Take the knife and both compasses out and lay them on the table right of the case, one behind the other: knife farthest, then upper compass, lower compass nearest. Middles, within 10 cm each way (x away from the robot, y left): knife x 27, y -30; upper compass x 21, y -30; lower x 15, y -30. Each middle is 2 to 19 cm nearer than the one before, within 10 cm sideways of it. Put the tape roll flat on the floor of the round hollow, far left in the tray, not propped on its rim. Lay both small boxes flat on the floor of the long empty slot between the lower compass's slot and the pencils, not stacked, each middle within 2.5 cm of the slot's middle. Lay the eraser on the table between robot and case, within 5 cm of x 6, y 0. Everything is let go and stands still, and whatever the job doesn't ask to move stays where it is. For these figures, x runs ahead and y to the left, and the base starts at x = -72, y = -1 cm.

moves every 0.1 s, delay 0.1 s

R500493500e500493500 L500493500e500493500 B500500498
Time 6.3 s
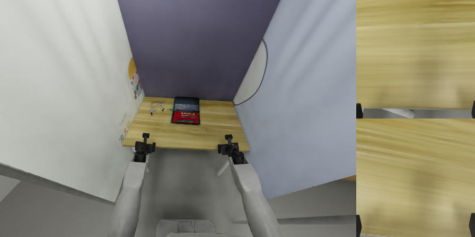C547 R589687360508562578599486501089e581653209 L442686362490562578599517499089e451653211 E500547

R501489498e500486499 L500483501e500486500
R501483498e500480499 L500476502e500480501
R500480499e499478500 L500475502e500478501
R500479500e499478500 L499476501e499478500
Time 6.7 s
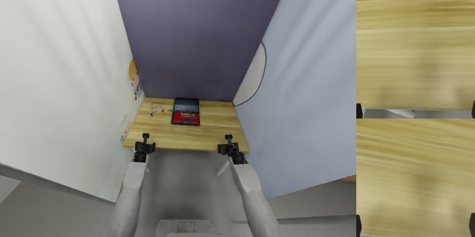C547 R589685365507562578599486502089e582651213 L442684366490562578599517500089e452651215 E500547

R500479500e500478500 L499476501e499477500
R500479499e500477499 L500476501e500477500
R500478499e500477499 L500476501e500477500
R500478499e500478500 L500476501e500478500
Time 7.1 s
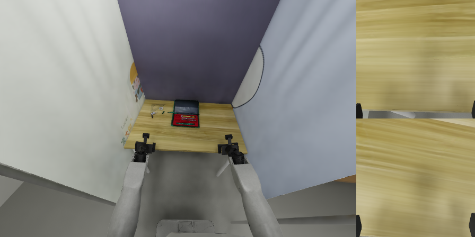C547 R589688359507562578599486502089e583654208 L443688360489562578599517500089e453654209 E500547

R500478500e500478500 L500476501e500478500
R501479500e500478500 L500476501e500478500
R500478500e500477500 L499476500e500477500
R500479499e500477499 L499476500e499477500
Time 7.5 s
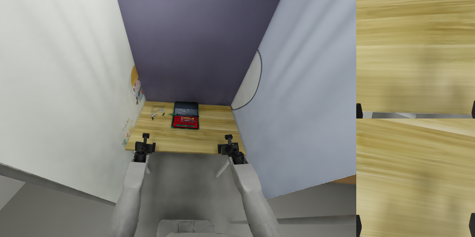C546 R591684362507562578599486502089e584650211 L444683364490562578599517499089e454650213 E500547

R500478499e500477500 L500476501e499477500
R500478499e500478500 L500476501e500478501
R500478500e499478500 L499476501e500478500
R501479500e499478500 L500476501e500478500
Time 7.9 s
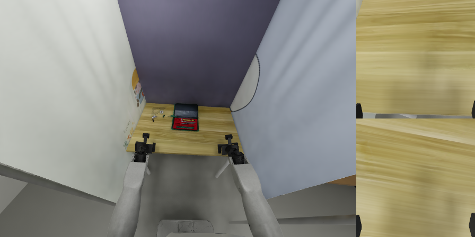C547 R590686361507562578599486502089e583652210 L443685363490562578599517500089e453652212 E500547

R500479500e500477500 L500476501e500477500
R500478499e500477500 L500476501e500477500
R501483499e500483500 L500481501e499482500
R500491499e500490500 L500488501e499490500
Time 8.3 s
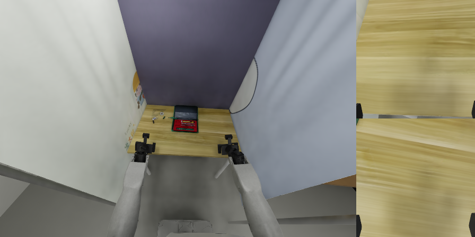C547 R588683362508562578599486501089e581650211 L442683364490562578599517499089e451650213 E500547

R500497500e500495500 L499494501e500495500
Re500497500 L499497500e500497500
Re500497500 L500497500e500497500
Re500497500 L500498501e500497500
L500498501
L499498501
L500498500
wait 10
B505499500
B510499500
B514498500
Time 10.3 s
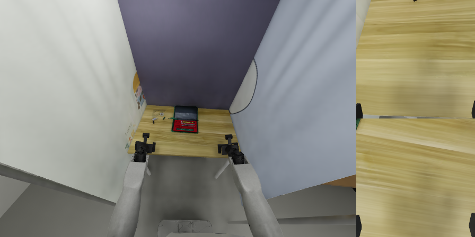C547 R588685362508562578599486501089e581651211 L442683365490562578599517499089e451651214 E500547

B518498500
B519497500
B520497500
B520497500
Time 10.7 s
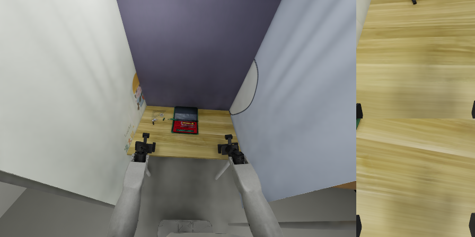C547 R587689356508562578599486501089e579655205 L440688359490562578599517499089e449655208 E500547

B520498500
B520498500
B520498500
B520497500
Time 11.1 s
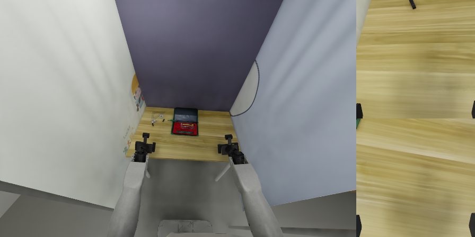C547 R586686356509562578599486500089e577653205 L439685361491562578599517498089e447653209 E500547

B520497500
B520497500
B520497500
B520497500
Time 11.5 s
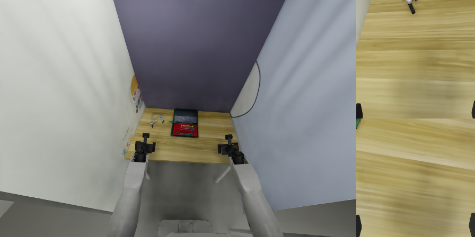C547 R587689359507562578599486502089e582655208 L441687360489562578599517500089e452655209 E500547

B521497500
B521497500
B521498500
B520498500
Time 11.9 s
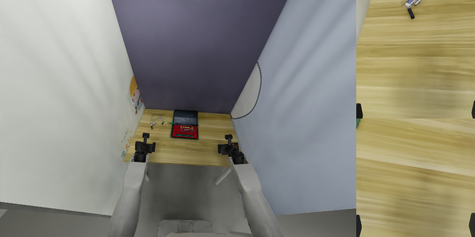C546 R588687360507562578599486502089e581653209 L441686362490562578599517499089e451653211 E500547

B520498500
B520497500
B520497500
B520497500
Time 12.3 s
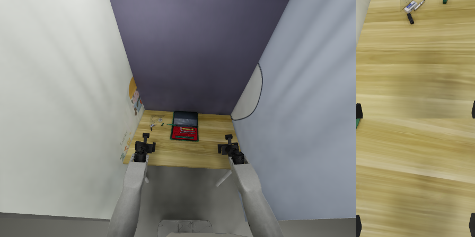C547 R586690362507562578599486502089e580656211 L440688363489562578599517500089e450656212 E500547

B520497500
B520497500
B520497500
B520497500
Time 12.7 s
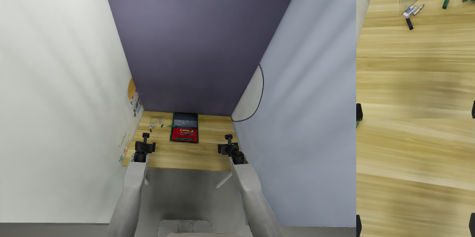C547 R588689360509562578599486500089e578655209 L441687364491562578599517498089e448655213 E500547

B520498500
B520498500
B520498500
B520497500
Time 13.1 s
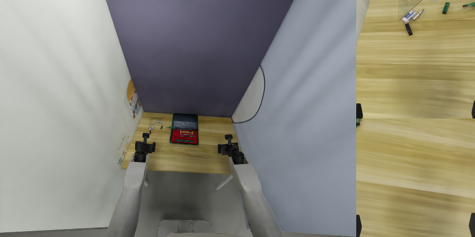C546 R584683359508562578599486501089e575650208 L437682362491562578599517499089e445650211 E500547

B520497500
B520497500
B520497500
B520497500
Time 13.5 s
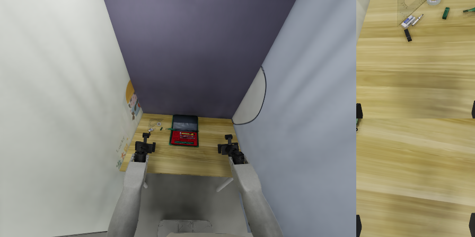C546 R587687362508562578599486501089e580654211 L441686364490562578599517499089e450654213 E500547

B520497500
B520498500
B520498500
B520498500
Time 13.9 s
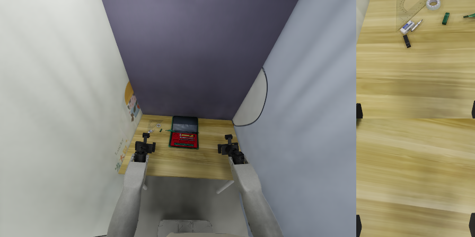C546 R587685361508562578599486501089e579651210 L440684364490562578599517499089e449651213 E500547

B520497500
B520497500
B520497500
B520497500
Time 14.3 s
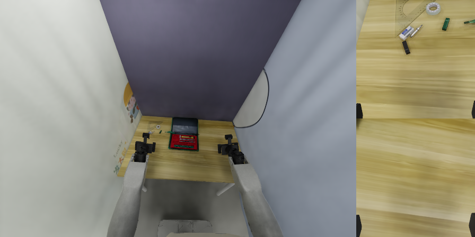C547 R589690362507562578599486502089e583656211 L443689364490562578599517500089e453656213 E500547

B520497500
B520497500
B520497500
B521498500
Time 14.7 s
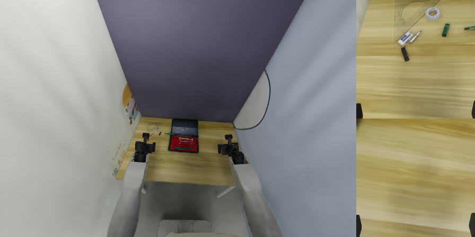C547 R591689362507562578599486502089e586655211 L445688363489562578599517500089e456655212 E500547

B520498500
B521498500
B520497500
B520497500
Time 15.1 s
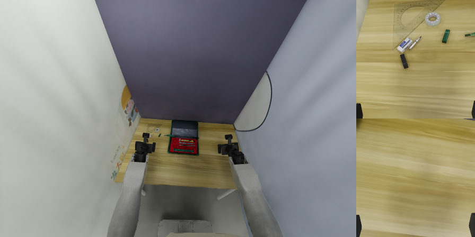C547 R588689365507562578599486502089e581655214 L441687367490562578599517500089e451655216 E500547

B520497500
B520497500
B520497499
B520497500
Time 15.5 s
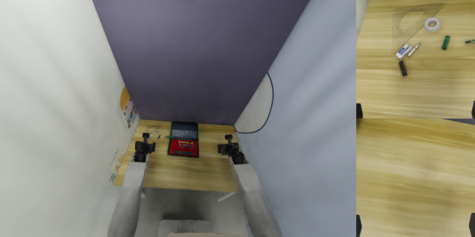C546 R589687362507562578599486502089e582654210 L442686363490562578599517500089e452654212 E500547

B520498500
B520498500
B520498500
B520497500
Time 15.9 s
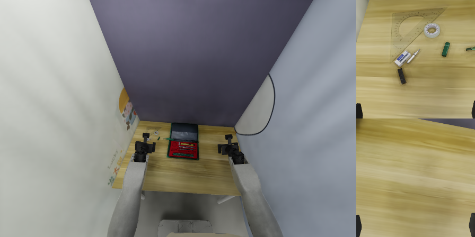C547 R582690363508562578599486501089e575656211 L436689366490562578599517499089e445656214 E500547

B520497500
B520497500
B520497500
B520497500
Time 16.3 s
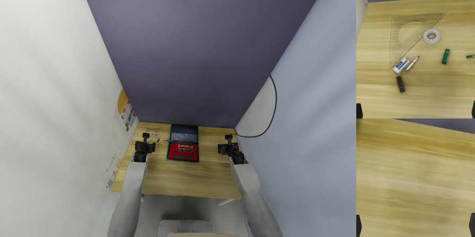C548 R586687353509562578599486499089e576654202 L440686358491562578599517497089e446654207 E500547

B521497500
B521497500
B521498500
B520498500
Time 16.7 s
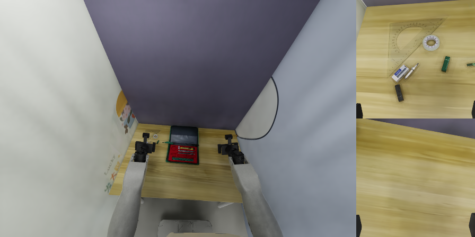C547 R587690361507562578599486501089e580656209 L441689363490562578599517499089e450656211 E500547

B520498500
B520497500
B520497500
B520497500
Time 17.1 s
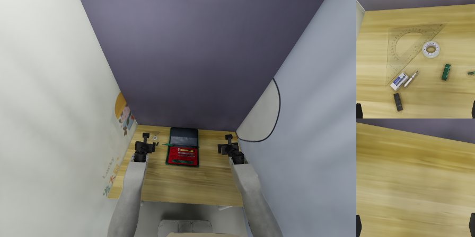C547 R589689360508562578599486501089e581656209 L442688363490562578599517499089e451656212 E500547

B520497500
B520497500
B520497500
B520497500
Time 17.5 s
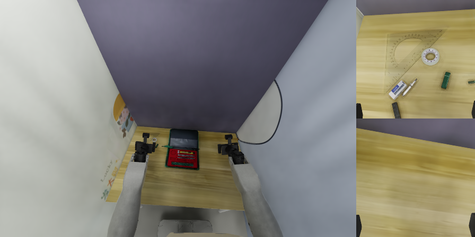C547 R589688361508562578599486501089e580655210 L442687364491562578599517499089e450655213 E500547

B515498500
B510499500
B506499500
hold
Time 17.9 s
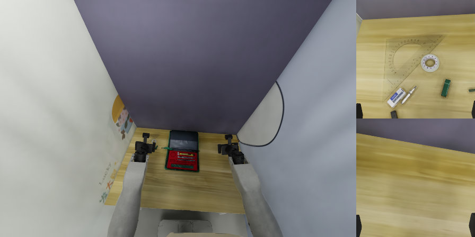C547 R588689360508562578599486501089e581655209 L442688362490562578599517499089e451655211 E500547

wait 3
R497499501500499500500e500499501
R489500505500496499500e499499505
R477502510499491499500e497499510
R462505516498486499500e496499517
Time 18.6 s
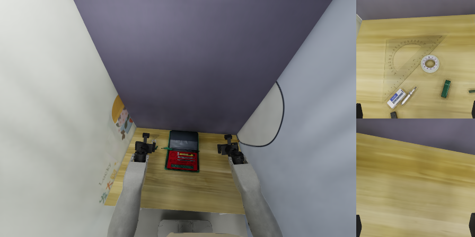C547 R585690360505563578599485506089e581655210 L442688362490562578599517499089e451655211 E500547

R453505520498483498500e495499523
R445506521498480496500e494498527
R439507519497478495500e492497529
R435510515495475495500e491496532
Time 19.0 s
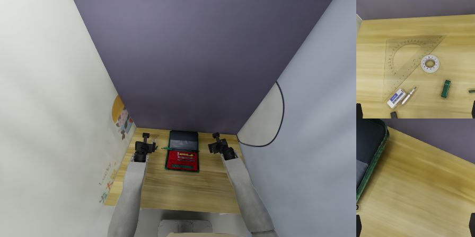C547 R564695367487567573592480534089e579655219 L442688362490562578599517499089e451655211 E500547

R435512511493474494500e490495535
R439513507491473491500e491494537
R443514503490473490500e491492538
R449514499489473489500e490491538
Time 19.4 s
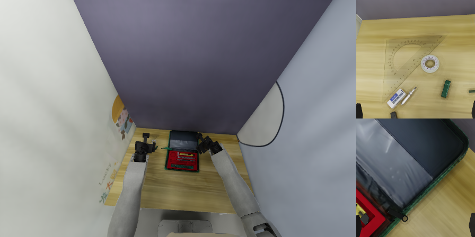C547 R538703368470579554569478570089e576653232 L442688362490562578599517499089e451655211 E500547

R459515495488474487500e490490537
R469514492488476485500e491489536
R479511491487479484500e492488534
R489508491487482484500e492487532
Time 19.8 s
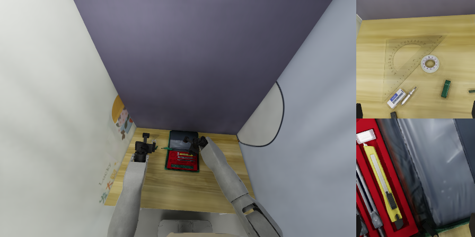C547 R525711362474593527536484592089e573650245 L442688362490562578599517499089e451655211 E500547

R497505493488484484500e493487529
R502501495489487485500e494488526
R505499495491490486500e495489522
R506497497493492488500e495490518
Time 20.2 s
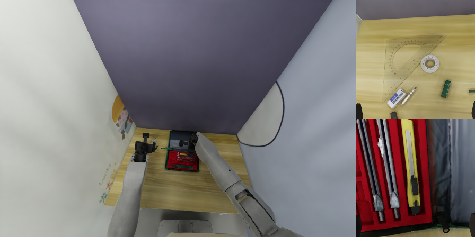C547 R526713358492599507515494599089e571646254 L442688362490562578599517499089e451655211 E500547

R505497498494495491500e496492513
R503497500496497495500e497494509
R500497501e498497504
R499498501
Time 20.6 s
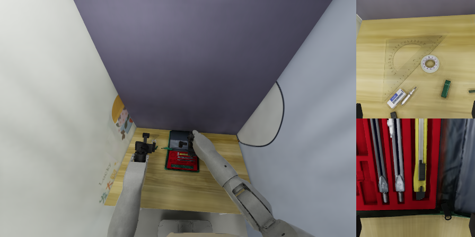C547 R528713358500600501510499600089e570644258 L442688362490562578599517499089e451655211 E500547

R498499499
R498499499
R498498500
R499498500
hold
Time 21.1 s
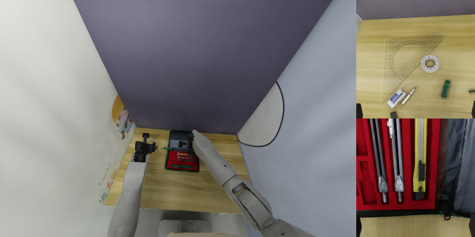C547 R527713357500600501509499600089e569644258 L442688362490562578599517499089e451655211 E500547

hold
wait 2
R500501500500500500460 L499503503499501500500
R499504500499500500460 L500507506497502499500
R498509501498500500460 L499515512495503498467
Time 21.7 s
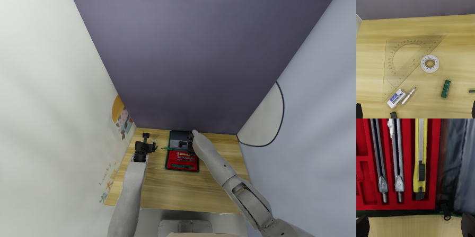C547 R527714357500600500509500600055e569644259 L442689363491563577599517498089e450655213 E500547

R497512502497500500463 L499520518493504498467
R496514503498500501479 L499528526491506497481
R496516505499501501493 L498533531489507496500
R497515503 L495537535487508496500
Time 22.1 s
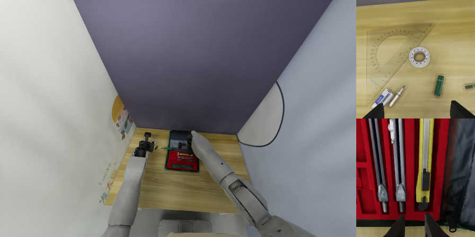C547 R526720358500600496509504600017e566643261 L443702370501573569599510487055e446653225 E500547

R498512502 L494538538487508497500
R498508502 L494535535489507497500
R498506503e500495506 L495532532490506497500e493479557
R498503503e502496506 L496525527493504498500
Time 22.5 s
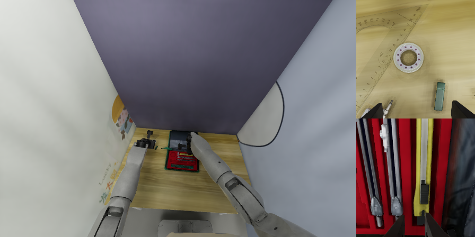C547 R525725358499600495509505599017e563641263 L443718381511583555597502476055e442648244 E500547

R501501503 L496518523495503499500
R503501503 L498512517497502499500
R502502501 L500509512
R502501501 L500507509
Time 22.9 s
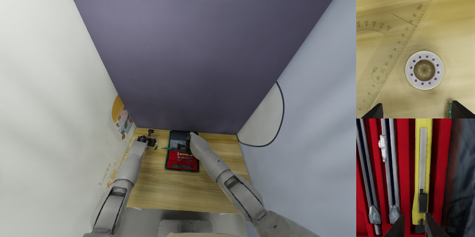C547 R525726358500600495509505600017e563641264 L441724388514585551597500474055e442643257 E500547

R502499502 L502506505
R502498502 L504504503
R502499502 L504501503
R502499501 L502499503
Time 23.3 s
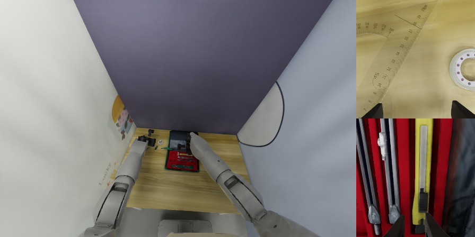C547 R525726358500600496509504600017e563641264 L442727389514585550597500474055e443642260 E500547

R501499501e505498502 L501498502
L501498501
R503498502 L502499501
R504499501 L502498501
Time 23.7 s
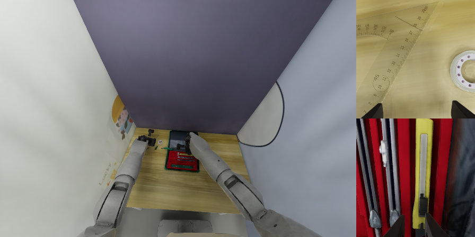C547 R524726359499600496508504600017e564641265 L441727389514585551597500474055e443642260 E500547

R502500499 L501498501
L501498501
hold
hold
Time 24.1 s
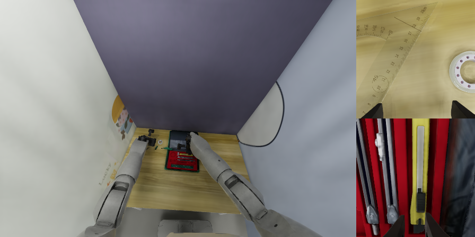C547 R525726359499600496509504600017e564641265 L442727389514585551596500474055e443642260 E500547

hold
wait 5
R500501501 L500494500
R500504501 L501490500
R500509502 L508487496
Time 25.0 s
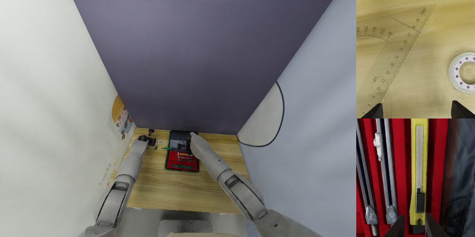C547 R526727359500600496510504599017e564640265 L443725390514585551596500473055e443642259 E500547

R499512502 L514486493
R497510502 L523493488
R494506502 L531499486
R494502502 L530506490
